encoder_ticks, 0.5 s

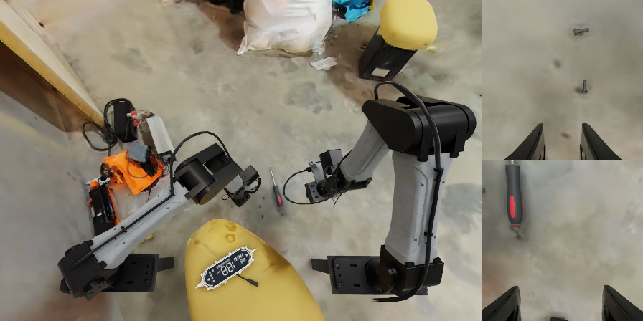R joints 8 142 38 21 -2 -6, 249 -266 221, 10 6 -99, 25 -97 -3, 57. L joints -47 183 100 -3 0 2, 270 20 63, 6 -6 -100, -75 -66 -1, 25. Camera 50 2 997, 39 1 -92, 1 -100 0
2140,3664,2478,2282,2020,1982,57,1512,4126,3187,2019,2044,2066,25

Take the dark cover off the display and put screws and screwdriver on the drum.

2131,3662,2493,2291,2036,1994,58,1487,4164,3251,1995,2044,2033,24
